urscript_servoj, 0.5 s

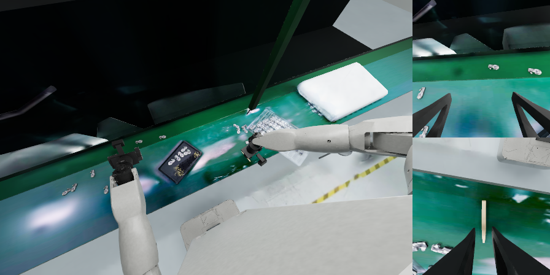R joints -28 -65 78 98 80 40 34, 359 -349 28, 1 0 -100, -16 99 0, 25. L joints -6 8 -1 -99 0 40 -1, 600 273 170, 80 7 -60, -1 -99 -14, 89. Torso joints -157. Base. Head -25 62. Camera 183 33 875, 41 -21 -89, -43 -90 2
servoj([-0.4899, -1.1321, 1.3543, 1.7020, 1.3949, 0.6923, 0.5980]) # right
rq_move(185) # right
servoj([-0.0974, 0.1342, -0.0149, -1.7212, 0.0035, 0.7052, -0.0184]) # left
rq_move(2) # left
set_torso([-0.157])
set_base([0.000, 0.000, 0.0000])
set_head([-0.4371, 1.0756])

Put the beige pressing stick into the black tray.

servoj([-0.5202, -1.1194, 1.4083, 1.6798, 1.4010, 0.6843, 0.5792]) # right
rq_move(184) # right
set_base([0.000, 0.000, 0.0001])
set_head([-0.4368, 1.0731])
